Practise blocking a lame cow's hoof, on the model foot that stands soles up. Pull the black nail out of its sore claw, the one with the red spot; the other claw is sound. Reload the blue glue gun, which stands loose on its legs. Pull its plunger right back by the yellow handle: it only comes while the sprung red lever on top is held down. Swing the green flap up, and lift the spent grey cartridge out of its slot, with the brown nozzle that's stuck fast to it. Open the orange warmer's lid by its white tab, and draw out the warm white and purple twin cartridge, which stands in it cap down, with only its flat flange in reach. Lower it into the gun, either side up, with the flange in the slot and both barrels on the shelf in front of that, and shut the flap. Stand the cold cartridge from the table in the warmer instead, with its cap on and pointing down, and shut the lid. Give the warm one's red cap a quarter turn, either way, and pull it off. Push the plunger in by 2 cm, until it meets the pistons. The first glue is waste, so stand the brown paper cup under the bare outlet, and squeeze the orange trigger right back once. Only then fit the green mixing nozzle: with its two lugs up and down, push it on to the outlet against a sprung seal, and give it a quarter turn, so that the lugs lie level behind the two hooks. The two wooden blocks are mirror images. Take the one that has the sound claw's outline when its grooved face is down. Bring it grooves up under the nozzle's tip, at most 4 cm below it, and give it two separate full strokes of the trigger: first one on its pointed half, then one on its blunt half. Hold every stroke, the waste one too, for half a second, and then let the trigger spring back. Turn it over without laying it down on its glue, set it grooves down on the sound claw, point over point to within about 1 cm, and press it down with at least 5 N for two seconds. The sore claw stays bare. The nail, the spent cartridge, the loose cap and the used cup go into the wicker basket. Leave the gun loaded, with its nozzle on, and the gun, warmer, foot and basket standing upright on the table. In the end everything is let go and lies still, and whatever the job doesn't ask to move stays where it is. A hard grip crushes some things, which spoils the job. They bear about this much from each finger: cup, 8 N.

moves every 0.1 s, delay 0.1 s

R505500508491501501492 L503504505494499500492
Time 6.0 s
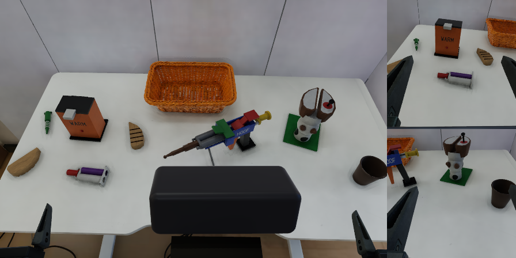C553 R588622293499502600600501500097 L420621294495499600600493505097

R510502517482502503492 L507506509489499499492
R503500525482501502490 L502507520482498496483
R494499528485500498493 L498506528479499493487
R499503535487511497489 L496507530481503494487
R499505541489515497492 L492506528485504496492
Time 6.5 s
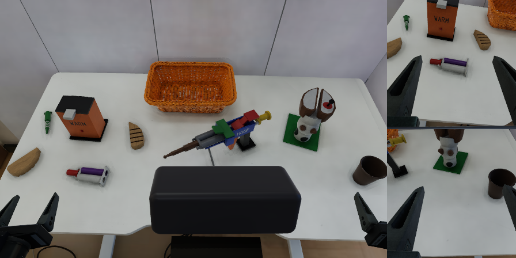C553 R593621305515525596599502484080 L422625303499527596599487505075

R487512551489510497486 L492511536485508498483
R499516557490518499490 L485516547483507499487
R501516561494516500484 L493523555486510501476
R500511563498513500488 L492523558491507502482
R501511562503514501482 L493525558495505504474
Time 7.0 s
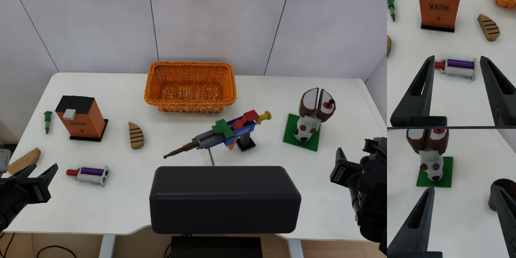C553 R589625333533534588594499465056 L417632326511546588599488494042

R500511563507514501488 L492524559499503505482
R500515560509512501480 L494525555502502505473
R501514557511511501485 L496525552503502506481
R502512545509508501492 L497520541503501504492
R501508535507506501500 L497513532503500502500
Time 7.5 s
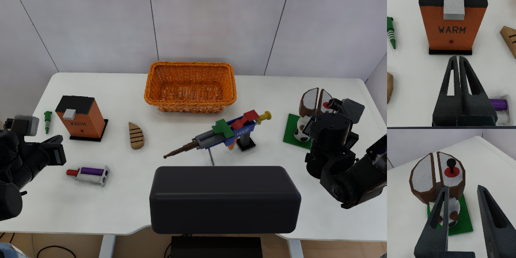C553 R587630361549521585585508449031 L412643351509545589600498491004

R502502518504504501500 L498505517
R502501507 L500500508
R503500500 L501496503
R503500499 L501496502
R503500499 L501497502
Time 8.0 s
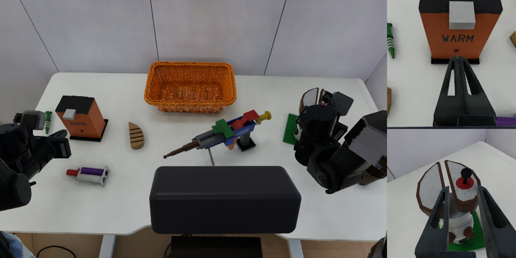C553 R587631366551518584584510447030 L412645355508544589600499492004

R503500499 L501497501
R503500500 L501497501
R501499500 L500498501
hold
hold
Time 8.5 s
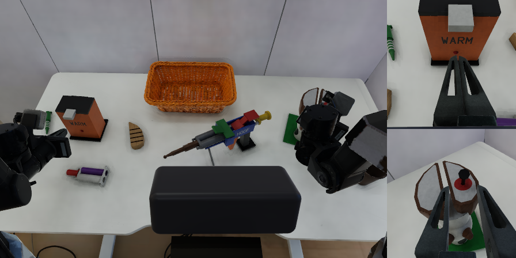C553 R588631366552518584583511446030 L412645356508544590600499491004

hold
R506508508500500499500
R512516517500499498500
R516518522498500498491
R516512522499501499491
R509503514500500500474
R504501505500500500478
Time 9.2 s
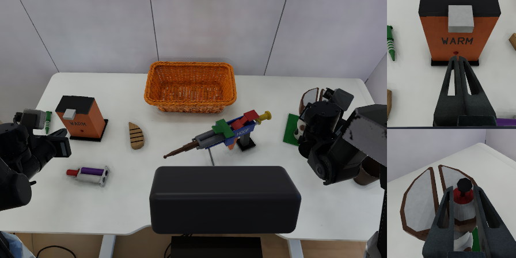C553 R594635374552518584584509446009 L412645356508544590600499491004

R500501501500500500491
hold
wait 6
R499492497 L503501509500500501500
R498483494 L505503519
R495468490 L506504522
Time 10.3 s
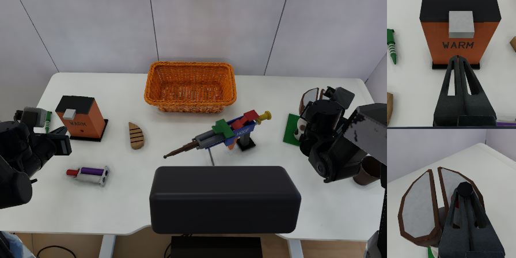C553 R593634373552519584584508446005 L412644359507542590600501491004

R492459488501499500496 L504504520
R470470503496493499496 L502491512
R450485518490487499496 L502480506
R438499526486483498496 L501469506
R439502527485483498496 L502465510
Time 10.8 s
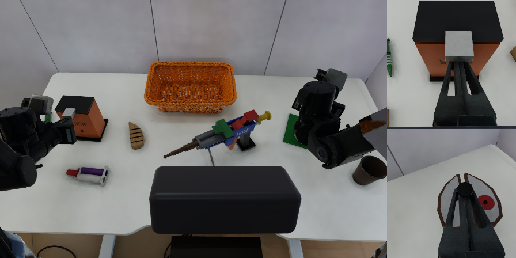C553 R574625378538531587592498461005 L413639365508545589600500491004

R440509528484482498496 L502466516
R441512528484482499496 L503469520
R442513527484482499496 L503474524
R442513527485482499496 L504478527
R441513526487482501496 L504485530
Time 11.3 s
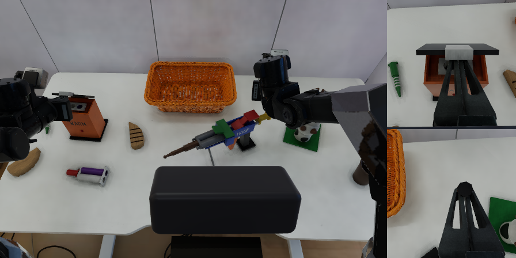C553 R548631389514554583599489491005 L414626374508543590600501491004

R441514526487482502496 L505492532
R443516525490481504496 L504499529
R445516526493481507496 L504502526
R460524522495486506496 L502502508
R472530520498491504496 L500501491
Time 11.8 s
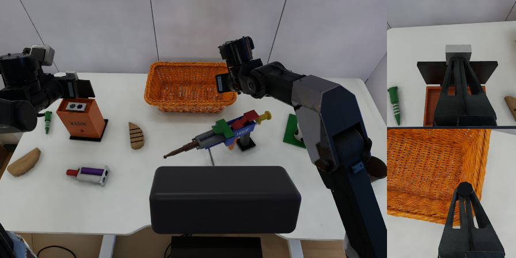C553 R521640401484567573597498523005 L415625387508543590600501491003

R484536515498495502496 L499499483
R490538513 L498497483
R494532511 L498499490
R494526510 L499501495
R496513506501500500520 L500502498
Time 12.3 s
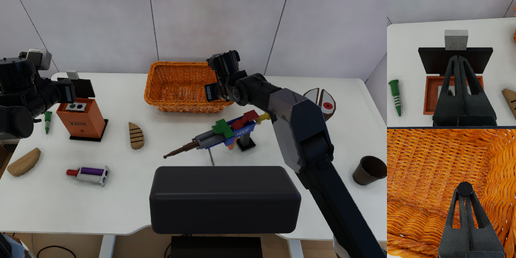C553 R516658407480569570596499527005 L415623381508543590600500491003

R498502502501500500520 L500503498
R499495501501500501514 L500502499
R499495501 L500502499
R499496500
R499496500
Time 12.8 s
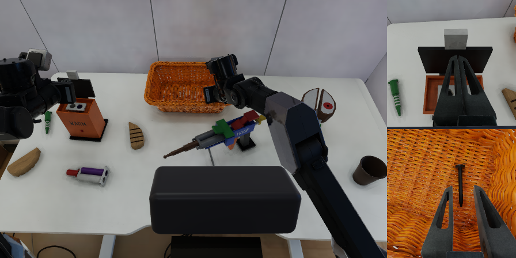C553 R516659407480568570596500527024 L415624381508543590600500491003

R499496500
hold
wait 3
R502486495 L518501497497505502500
R505472490 L536502495495510503500
R512456481497506505500 L556499493494516503500
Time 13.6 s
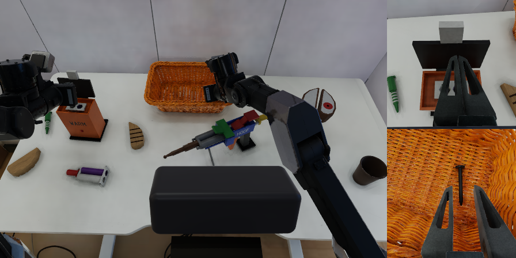C553 R516654406480568570596500527024 L421626380512548587599501486003

R519450473493512509500 L565498492494518503500
R526462468489518512500 L569498491493519503500
R529475467487523515500 L570499491493519503500
R537487463487526515510 L570499492493519503500
R541490460489528514510 L571501492493519503500
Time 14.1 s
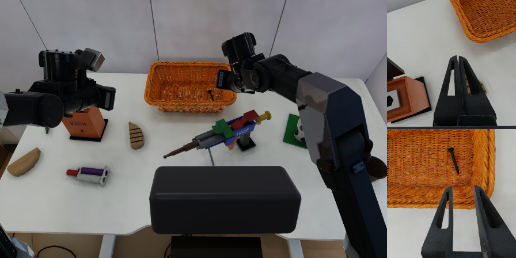C553 R528638390485577563596526490028 L453626375534560572590502456003

R542488457497526513505 L571502492495518502500
R541485456505525512500 L571501491496518502500
R535492456504525516507 L570502489496518502500
R528497459502524520507 L570502489497517501500
R524505470500522522500 L570502489497516501500
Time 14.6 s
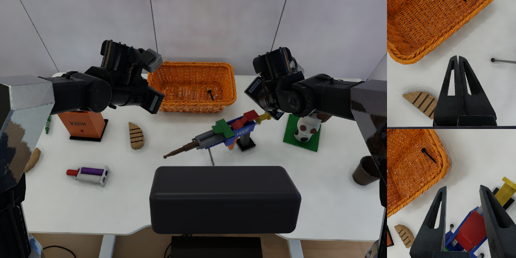C553 R544632371493573568568554450039 L486628371551567554573500432003

R521510477499521524500 L570503488498516501500
R519514488499516523500 L571502488500516500500
R518518494500510519500 L570503488500515499500
R514512499500506510500 L568503489501514498500
R508507498499502502500 L565503489503513497500
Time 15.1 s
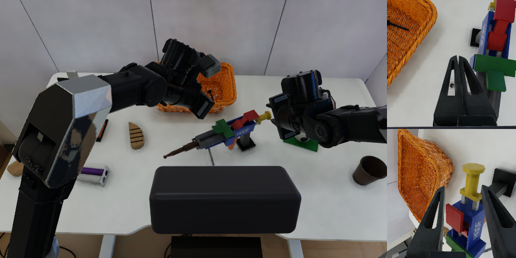C553 R553638365485570570532570436039 L518629366563568538554498416003

L553502490503510497500
L543502490503508498500
L524500494502504499500
L510499498
L502499499
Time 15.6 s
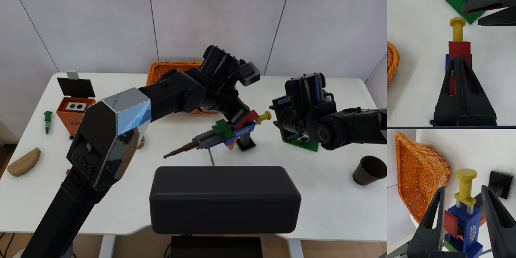C553 R553638365485570570531571436039 L535631362568566532544499410003

L501498501
L501498500
L501498500
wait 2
R498510507500501500500
R497519514500502501500
R497526517
R497524517
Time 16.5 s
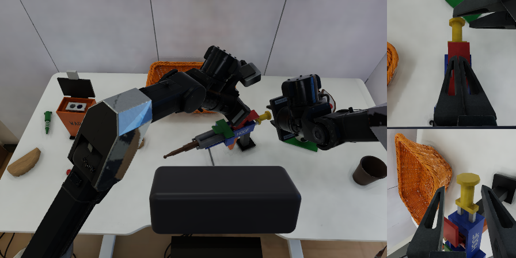C553 R552643369485570570530571436039 L535631363568565533544499410003

R499512511500500500475
R500504505500500500475
R501500502500500500487
R501500501500501500490
R501500501500501500490
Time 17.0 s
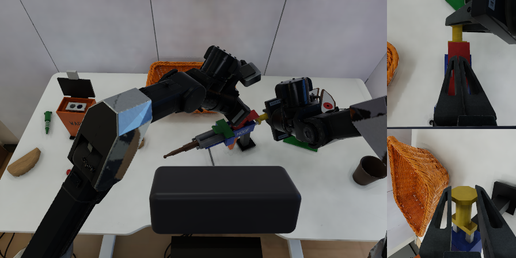C553 R551646371484570570530571436026 L535631363568565533544499410003

R501500501500500500490
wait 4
L507508502
L514517503501502499500
L513524501500502500500
L507529499497501502500
L502525498497500503500
L501523498497500503500
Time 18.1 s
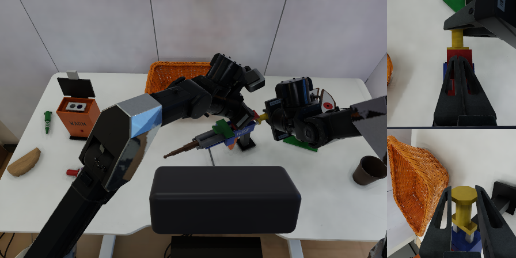C553 R551646372484570570531571437026 L539637364569564533543500410003

L500519497497500503500
L500513498
R509500504 L499511497
R520500509 L499511497
R529500513 L498511497
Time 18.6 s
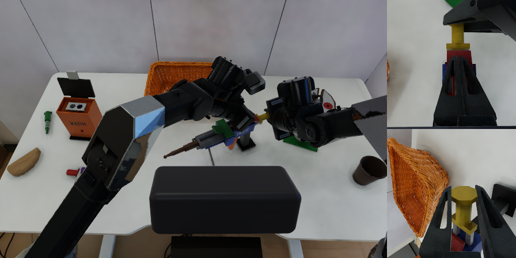C553 R555646373484570570531571437026 L540638364569565533543500410003

R531500514 L498511497
R528499513 L498511497
R526499512 L498511497
R515500507 L498510497
R506500503 L498510498
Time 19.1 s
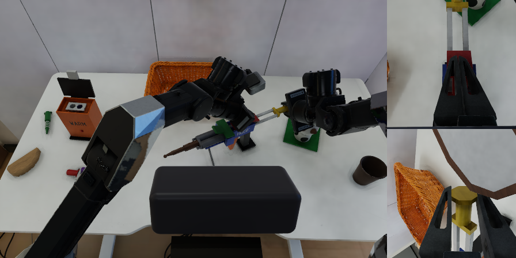C553 R566647379483570570531571437026 L540638364569565533543500410003

R502500500 L498499498499501501500
R501499500 L498488498500501499500
L497479498
L497472499
L500474501503500497500
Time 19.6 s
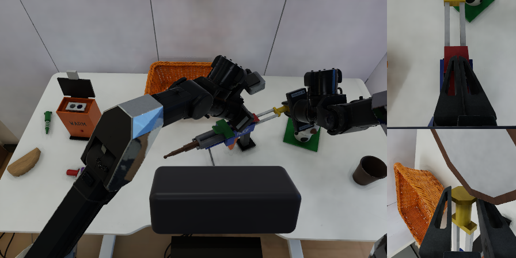C553 R566647379483570570531571436026 L538636362567568531543498410003

L502478503504500496500
L502483504503500496500
L502483504503500496500
L502483504504500497500
L503483504504500496500
L502486503503500497500
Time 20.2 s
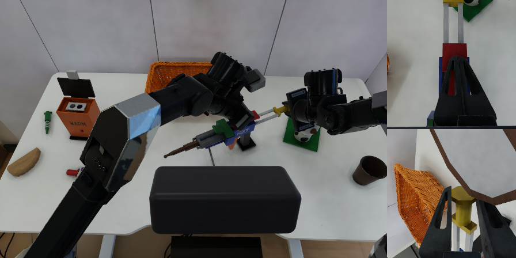C553 R566646379484570570530571436026 L539635363568566532543499410003

L501491502
L500496501
hold
hold
hold
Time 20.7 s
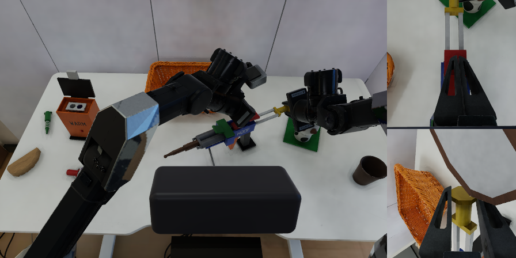C553 R566646379484570570530571436026 L539632363569565533543500410003

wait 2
L489496495
L478490490
L465489484499501497500
L459492481499501493500
L453501480500500491500
L451505478502499490500
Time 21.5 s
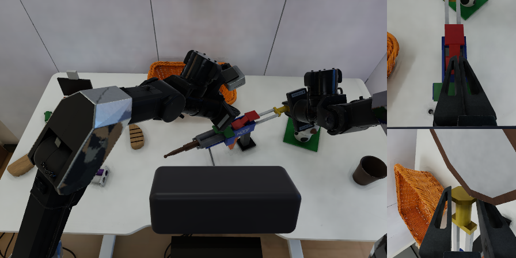C553 R566646379484570570530571436026 L524628356575557532541498409003

L453514478504499491500
L456521478505499491500
L467524483504499494500
L476527488502499497500
L490515494
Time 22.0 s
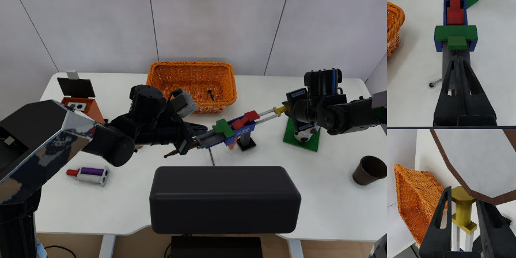C553 R566646379484570570530571436026 L506635348582542539542501409003

L496508497
hold
hold
hold
L510505504
L519509508
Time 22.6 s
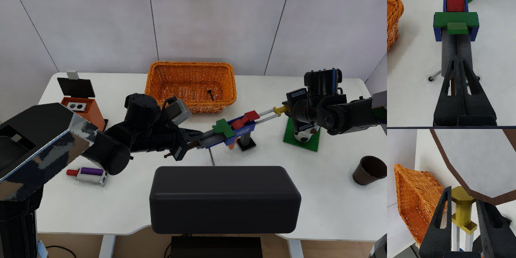C553 R566646379484570570530571436026 L505637348582542539542500409003

L523509509
L523505508
L516495506
L510487503
L508484503
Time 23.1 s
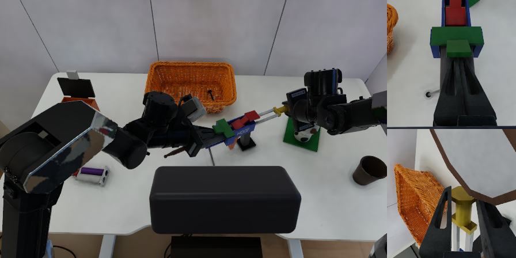C553 R566646379484570570530571436026 L513639352582544538542499409003

L510482504
L513484505
L515486506
L516490506
L517493507
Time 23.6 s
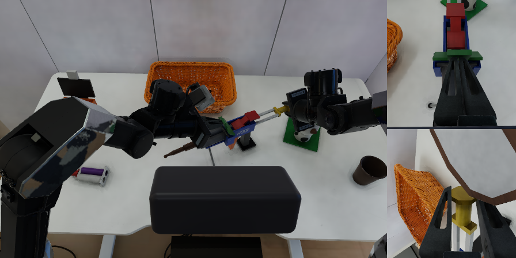C553 R566646379484570570530571436026 L519632354582542538542500409003

L517499506
L517502506
L501501499
L484500491
L464505484501501498508
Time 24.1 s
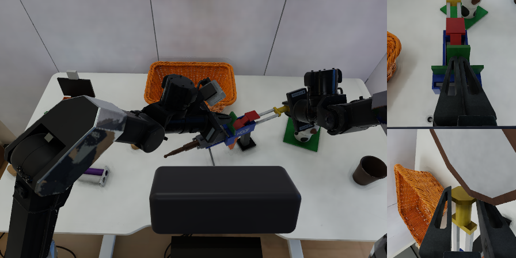C553 R566646379484570570530571436026 L521632354582543538542499409003

L452508481503502495508
L444518479503501496515
L444520478503500497511
L448520479501498498518
L453518479499497499513
